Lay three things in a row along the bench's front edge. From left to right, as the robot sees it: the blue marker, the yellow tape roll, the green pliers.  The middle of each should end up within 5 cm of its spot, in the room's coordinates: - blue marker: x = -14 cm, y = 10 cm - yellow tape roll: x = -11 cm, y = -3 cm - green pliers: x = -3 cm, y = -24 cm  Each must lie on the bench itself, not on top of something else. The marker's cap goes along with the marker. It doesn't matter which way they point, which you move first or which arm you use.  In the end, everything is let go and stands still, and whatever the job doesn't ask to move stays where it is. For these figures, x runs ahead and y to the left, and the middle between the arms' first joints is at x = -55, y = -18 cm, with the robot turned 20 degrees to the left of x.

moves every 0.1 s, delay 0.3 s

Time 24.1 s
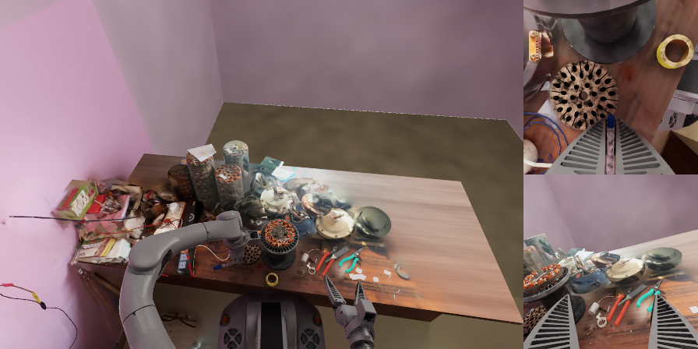C547 R567758354502535594596526488119e560723189 L472795392502600509516508402011e418669340

L512505484502510505490
L509508490501506504490
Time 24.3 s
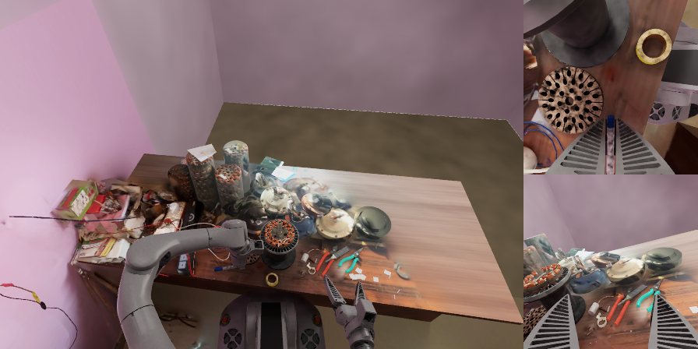C547 R567758354502535594596526488119e560723189 L474795387498599513504513401011e420667340

L510510493502506504490e523496506
L511511492501506504490e525494505
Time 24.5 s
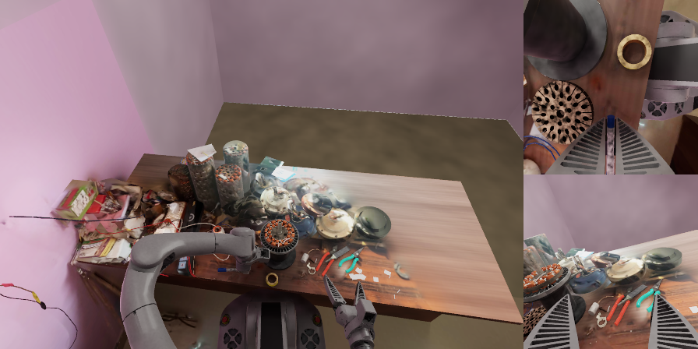C547 R567758354502535594596526488119e560723189 L477796383496599515496515401011e423666341

L513506496501505503490
L510506496500503502490
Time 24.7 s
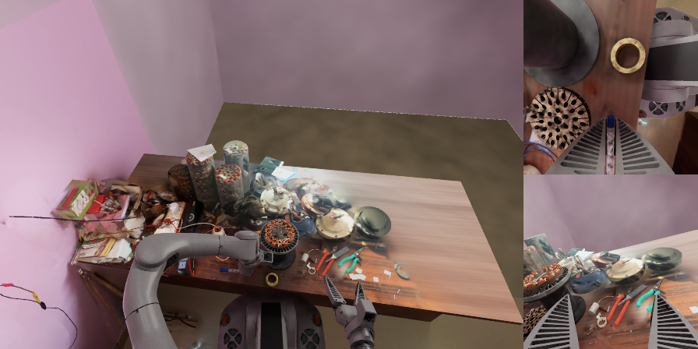C547 R567758354502535594596526488119e560723189 L479798381494598517491516402011e427666341

L503506494
L499506496499501501490e512493500
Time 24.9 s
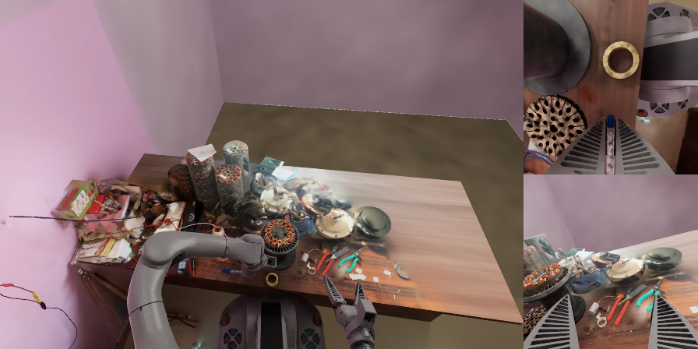C547 R567758354502535594596526488119e560723189 L482799381493598519487518402011e431665342

L499507496e513491500
L504503501
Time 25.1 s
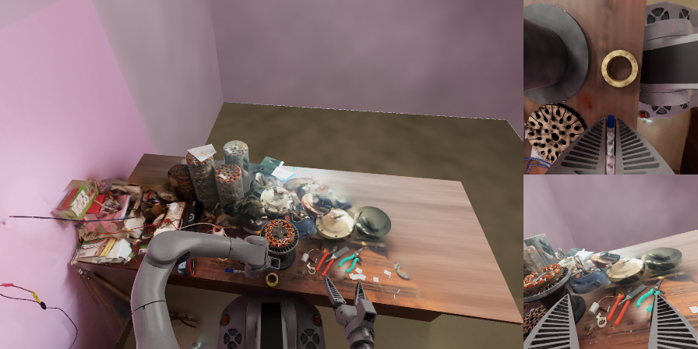C547 R567758354502535594596526488119e560723189 L484800381493598518486517403011e433665342

L502505500
L500507497500500501490
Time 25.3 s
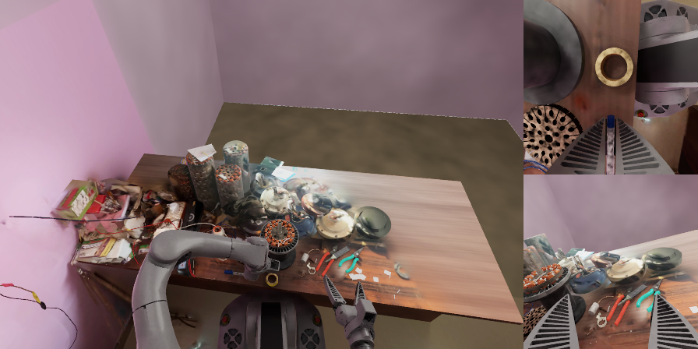C547 R567758354502535594596526488119e560723189 L484801380492598518485517403011e435664342

L500507496e512496500
L498506495e513493499
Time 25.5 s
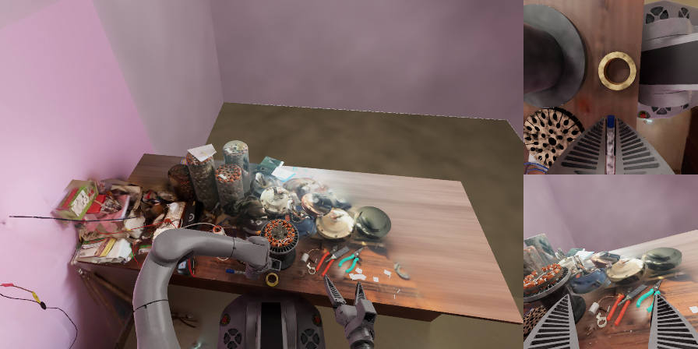C547 R567758354502535594596526488119e560723189 L485802381493598519485517403011e436664343

hold
hold
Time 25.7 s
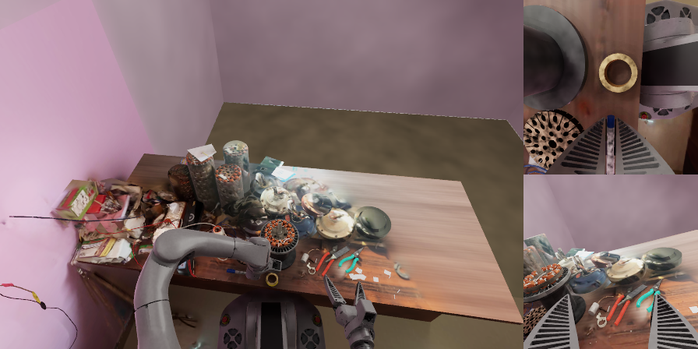C547 R567758354502535594596526488119e560723189 L484804379492598518484517403011e438663343

L498502498
L498502498
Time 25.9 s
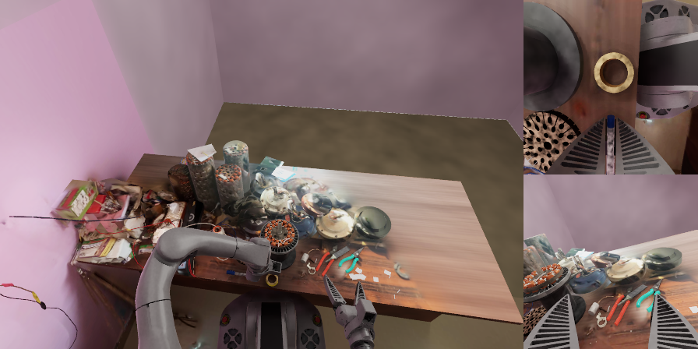C547 R567758354502535594596526488119e560723189 L485803380492598519484518403011e439662342

L498502498
L499501499
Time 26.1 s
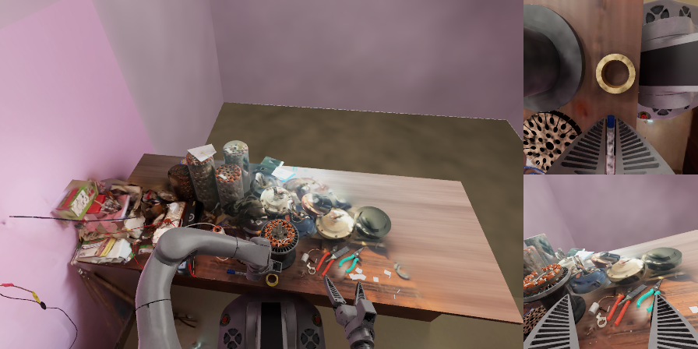C547 R567758354502535594596526488119e560723189 L485803380492598519484518403011e440662342

hold
hold
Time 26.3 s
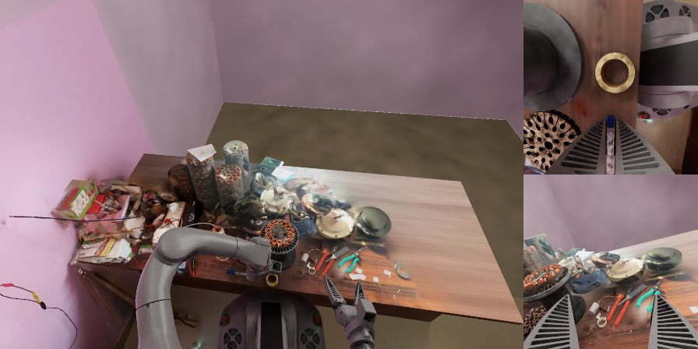C547 R567758354502535594596526488119e560723189 L485804380492598519484517403011e440662342

hold
R502503504499494495460 L500500499500500501530
R505507509497488491460 L500500500500500501530
R504508511496485489478 L499500500500500500523
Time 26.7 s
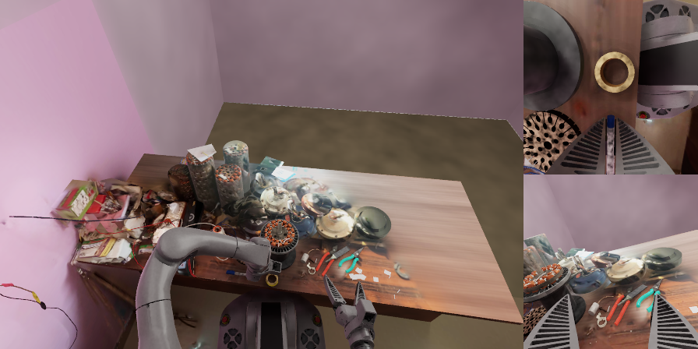C547 R567758354502535594596526488119e561724190 L485804380492598519484517403011e440662342

R502507511497484489500
R502507511497484489500 L501488498e505484496
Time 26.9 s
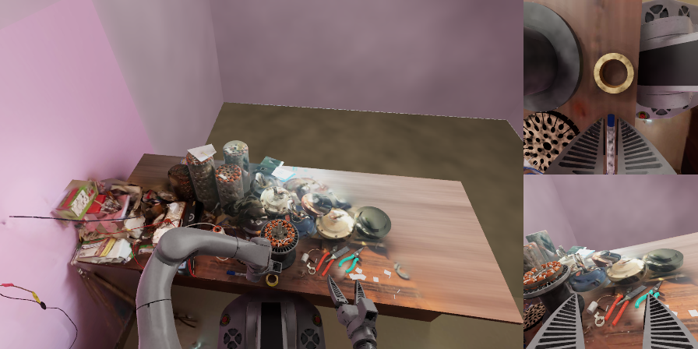C547 R569759355497537593598519495074e566726192 L485804380491598519484517403037e440662342

R503507511497484488500e551501525 L503476497e505475493
R502506510497485489500e548496525 L506465500
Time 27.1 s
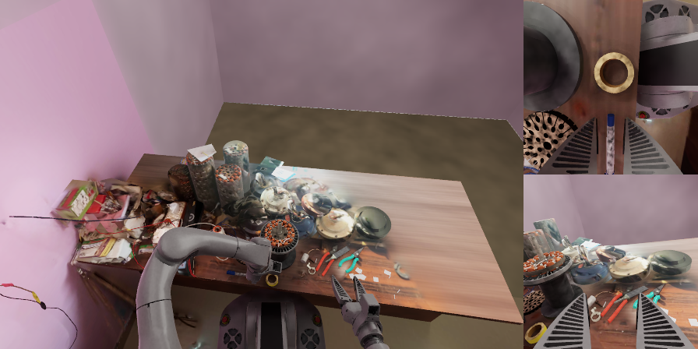C547 R570761357490540591599511506075e574729196 L485804380492598518485517403040e440661342

R501506508497486490500 L504462496
R501505506497490493500 L504468498
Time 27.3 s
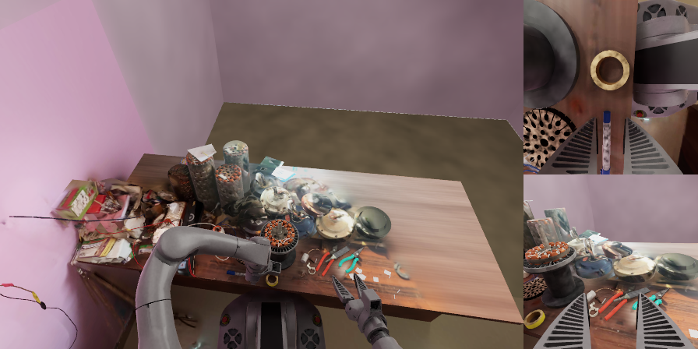C547 R571762359484543589599503516075e584730201 L484800378491598518485516403040e441658341

R503505507497489492500 L502468498
R504506509497486490500 L501464495e498469485
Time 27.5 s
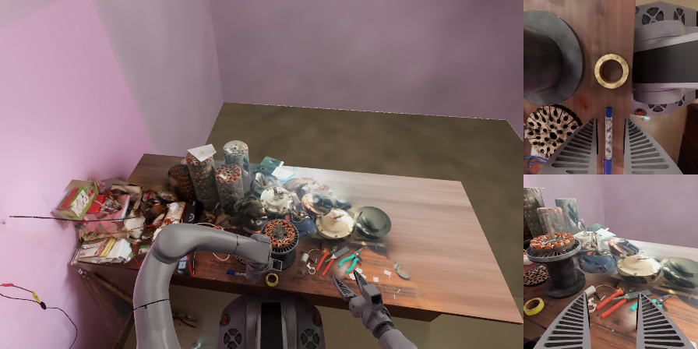C547 R572763361478547586596497526075e592729205 L485793377491598518484516403040e440653339

R503504507498491493500 L502474499e502475487
R503504507498491492500 L502489503
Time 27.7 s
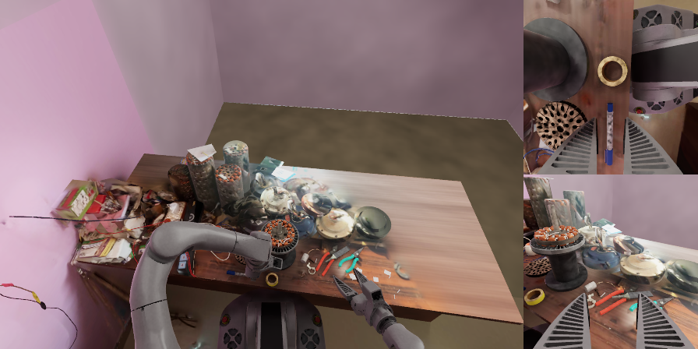C547 R573764362475550583594493533075e598728209 L484788376491598518484516403040e439648337

R505505508497487490500
R506506510497485488500
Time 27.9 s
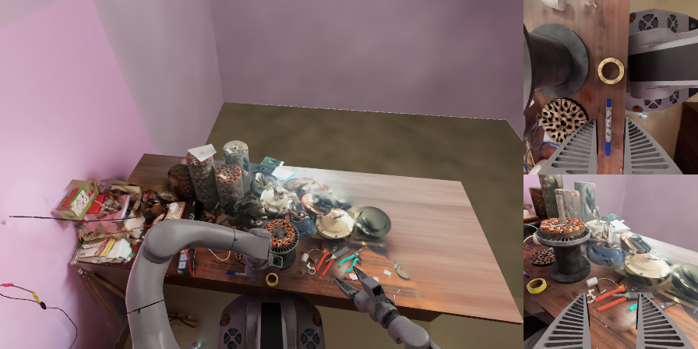C547 R574765363471553580591488540075e603727213 L485782376491598519485517403040e439644335

R506505511497484488500 Le507492496
R505505511497484488500 Le509491495
